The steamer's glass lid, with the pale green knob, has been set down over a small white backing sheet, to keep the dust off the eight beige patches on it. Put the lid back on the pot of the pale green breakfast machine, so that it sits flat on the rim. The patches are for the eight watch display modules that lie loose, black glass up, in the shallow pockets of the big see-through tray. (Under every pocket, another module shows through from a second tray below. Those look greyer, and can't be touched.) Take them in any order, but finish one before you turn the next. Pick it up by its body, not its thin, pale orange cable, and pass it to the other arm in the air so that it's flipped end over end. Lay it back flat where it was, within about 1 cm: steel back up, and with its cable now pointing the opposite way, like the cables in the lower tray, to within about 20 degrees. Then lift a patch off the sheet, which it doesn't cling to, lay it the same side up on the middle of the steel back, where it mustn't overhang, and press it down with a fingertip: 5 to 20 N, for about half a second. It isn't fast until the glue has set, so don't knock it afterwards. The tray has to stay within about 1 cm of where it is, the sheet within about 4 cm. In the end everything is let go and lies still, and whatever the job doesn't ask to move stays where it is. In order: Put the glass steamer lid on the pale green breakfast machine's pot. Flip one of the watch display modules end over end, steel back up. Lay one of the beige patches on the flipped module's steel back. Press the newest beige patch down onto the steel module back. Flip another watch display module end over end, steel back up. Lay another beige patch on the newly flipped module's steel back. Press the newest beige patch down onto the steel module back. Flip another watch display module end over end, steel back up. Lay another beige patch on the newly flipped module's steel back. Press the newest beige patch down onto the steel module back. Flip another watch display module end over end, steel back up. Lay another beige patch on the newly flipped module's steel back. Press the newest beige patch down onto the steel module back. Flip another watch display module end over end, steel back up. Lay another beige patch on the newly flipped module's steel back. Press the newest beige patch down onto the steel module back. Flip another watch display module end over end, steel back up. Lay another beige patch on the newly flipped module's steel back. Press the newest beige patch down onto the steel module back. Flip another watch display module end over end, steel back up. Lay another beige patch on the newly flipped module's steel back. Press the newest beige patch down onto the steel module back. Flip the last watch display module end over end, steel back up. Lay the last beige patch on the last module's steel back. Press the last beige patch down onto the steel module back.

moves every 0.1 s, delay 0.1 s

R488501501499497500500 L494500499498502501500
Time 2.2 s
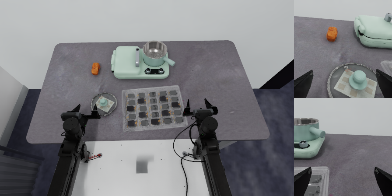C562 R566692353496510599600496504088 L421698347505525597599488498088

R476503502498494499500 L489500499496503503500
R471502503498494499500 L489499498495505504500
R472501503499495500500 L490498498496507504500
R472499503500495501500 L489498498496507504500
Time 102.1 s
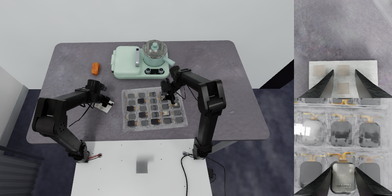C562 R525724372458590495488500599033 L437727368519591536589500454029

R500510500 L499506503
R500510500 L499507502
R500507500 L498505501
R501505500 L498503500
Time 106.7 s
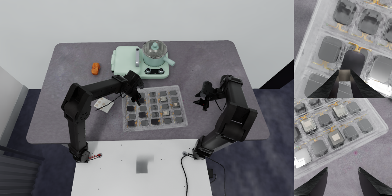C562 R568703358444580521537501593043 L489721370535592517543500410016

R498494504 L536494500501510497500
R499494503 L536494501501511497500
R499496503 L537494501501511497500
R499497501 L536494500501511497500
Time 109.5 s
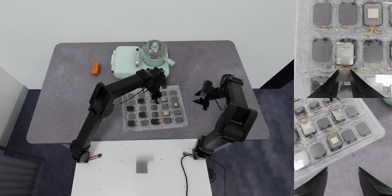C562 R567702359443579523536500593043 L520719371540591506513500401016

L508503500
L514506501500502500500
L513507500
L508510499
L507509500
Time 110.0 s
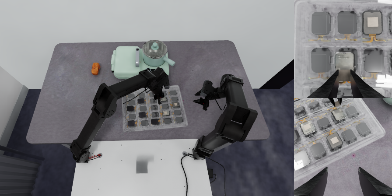C562 R567702359443579523536500593043 L525721372541591506511501401016

L507509500
L505509500499500501500
L503509501
L501510500
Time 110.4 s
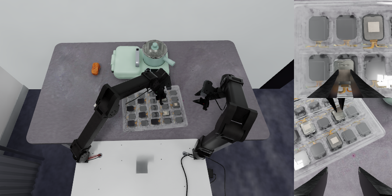C562 R567702359443579523536500593043 L528723372541591505510501401016

L500511500
L501510500
L500508500
L499506500
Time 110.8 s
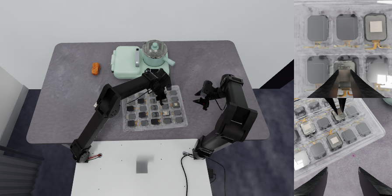C562 R567702359443579523536500593043 L528725372541591505510501401016

L499505500
L499505500
L499504500
L499502500
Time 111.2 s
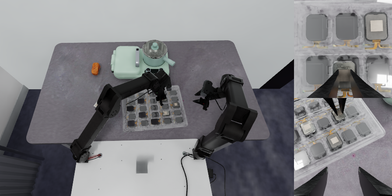C562 R567702359443579523536500593043 L528726372541591505510500401016

hold
hold
L500500500500500500514
L500500500500500500508
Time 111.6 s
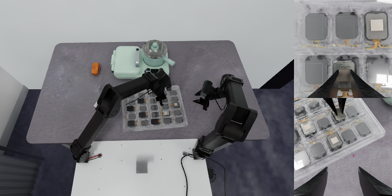C562 R567702359443579523536500593043 L528726372541591505510500401019

hold
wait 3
L500496500
L500493500
L498493506507500501500
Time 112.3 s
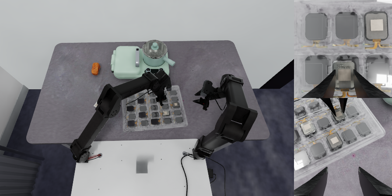C562 R567702359443579523536500593043 L528725372541591504510500401024

L497495512514500501500
L499498511512500500500
L502499507507501499500
L499507501501501501500
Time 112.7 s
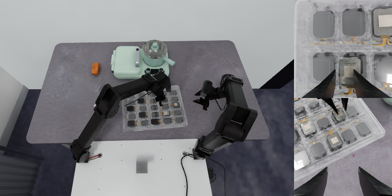C562 R567702359443579523536500593043 L527726375540591514511511401024

L494514498499500504500
L493517496498500505500
L491520495498500506500
L492519495498500506500
L492519495498500505500
L492519495497500505500
L492518495497500505500
L494513496498500504500
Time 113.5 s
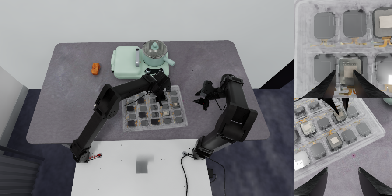C562 R567702359443579523536500593043 L527726375540591514510511401024

L496508498500500503500
L499494500501500501500
L501480501502500500500
L500475501
L501471501
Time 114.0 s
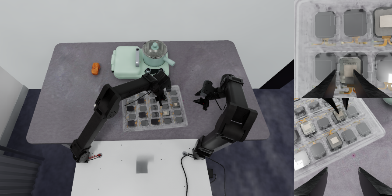C562 R567702359443579523536500593043 L527723375539591515510512401024

L495481490500500499500
L488492478498500500500
L487498473
L489497474499500498500
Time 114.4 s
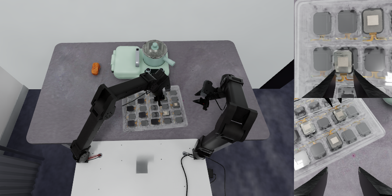C562 R567702359443579523536500593043 L523720368538592513510510401024

L489496475499500498500
L490495475498499498500
L490496474498499498500
L489497473498500498500
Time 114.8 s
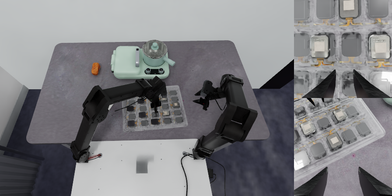C562 R567702359443579523536500593043 L517720358538592511511507401024

L489496474498500497500
L489496474498500497500
L490496474
L490497474499499498500
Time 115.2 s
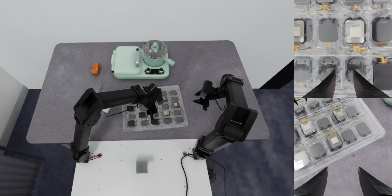C562 R567702359443579523536500593043 L512721347539592508511504401024

L495496485
L495496488499499498500
L494496486
L493497483
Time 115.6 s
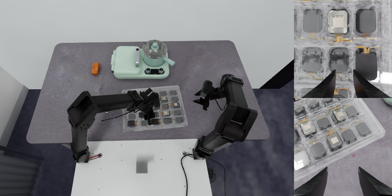C562 R567702359443579523536500593043 L509721341539592507513502401024

L498496490
L498496494500500499500
L497496493
L497496492
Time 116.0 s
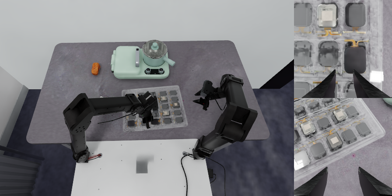C562 R567702359443579523536500593043 L507721337539592506512501401024

L498496493500500499500
L498496494
L497496494500499498500
L498496494
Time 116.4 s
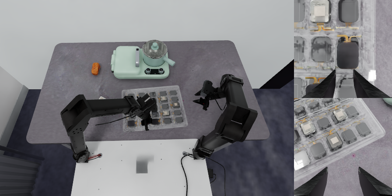C562 R567702359443579523536500593043 L506722334539592506513501401024

L500496496
L501496498
L501496500
L501495501
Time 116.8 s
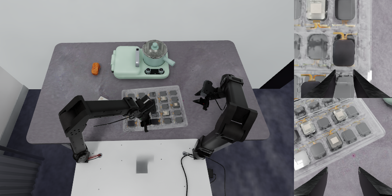C562 R567702359443579523536500593043 L505722333540592506513500401024

L501495501
L501495501
L501497500
hold
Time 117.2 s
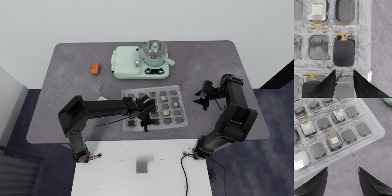C562 R567702359443579523536500593043 L505721333541591506513501401024

hold
hold
L508502503500502500518
L513505504500502500518
L513506503499503501511
